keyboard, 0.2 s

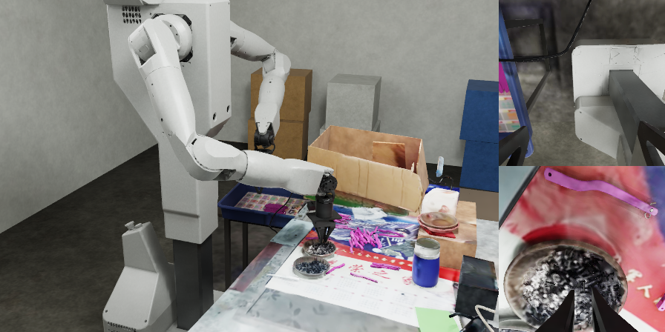R 249 846 1594, 0 100 -2, 97 0 26, 14. L 54 816 1986, -1 100 1, -36 0 -93, 89. Base. Camera 888, 0 34 94, 100 0 0

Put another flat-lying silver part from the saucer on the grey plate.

R> d2 f3 x1 L> x1
